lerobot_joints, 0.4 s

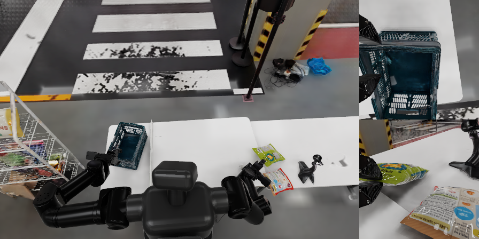R joints 3 -31 6 -74 -152 -43 4, 370 -637 67, 49 -67 -55, -32 45 -83, 2. L joints 0 83 -26 -124 164 -23 38, 423 361 235, 46 -10 -88, 85 -23 47, 50. Camera -190 -1 1524, 56 -4 -83, -8 -100 -1
{"right_j1.pos": 3.2, "right_j2.pos": -30.6, "right_j3.pos": 5.8, "right_j4.pos": -73.8, "right_j5.pos": -151.6, "right_j6.pos": -42.7, "right_j7.pos": 4.2, "right_grip.pos": 2, "left_j1.pos": 0.5, "left_j2.pos": 83.5, "left_j3.pos": -25.7, "left_j4.pos": -123.5, "left_j5.pos": 164.4, "left_j6.pos": -23.4, "left_j7.pos": 38.2, "left_grip.pos": 54}

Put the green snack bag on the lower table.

{"right_j1.pos": 0.7, "right_j2.pos": -32.1, "right_j3.pos": 6.9, "right_j4.pos": -70.6, "right_j5.pos": -153.0, "right_j6.pos": -41.5, "right_j7.pos": -0.8, "right_grip.pos": 38, "left_j1.pos": 0.5, "left_j2.pos": 83.5, "left_j3.pos": -25.7, "left_j4.pos": -123.5, "left_j5.pos": 164.4, "left_j6.pos": -23.4, "left_j7.pos": 38.2, "left_grip.pos": 54}
